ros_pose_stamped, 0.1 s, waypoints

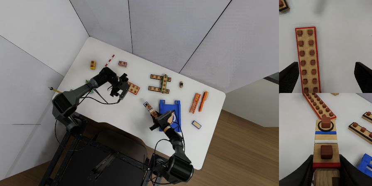R 276 -146 113, 42 75 -52, 87 -48 0, 31. L 337 112 167, 1 -25 -97, -99 13 -4, 82. Camera 153 -96 1151, 20 10 -97, 42 -91 0
right_pose: {position: {x: 0.2764, y: -0.1461, z: 0.1134}, orientation: {x: -0.750, y: -0.442, z: -0.424, w: 0.249}}
right_gripper: {position: 0.0311}
left_pose: {position: {x: 0.3369, y: 0.1118, z: 0.1669}, orientation: {x: 0.653, y: -0.747, z: 0.098, w: 0.078}}
left_gripper: {position: 0.0821}

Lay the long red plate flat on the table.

right_pose: {position: {x: 0.2963, y: -0.2132, z: 0.1124}, orientation: {x: -0.794, y: -0.370, z: -0.441, w: 0.195}}
right_gripper: {position: 0.0000}
left_pose: {position: {x: 0.3924, y: 0.1292, z: 0.1431}, orientation: {x: 0.675, y: -0.736, z: 0.045, w: 0.013}}
left_gripper: {position: 0.0887}
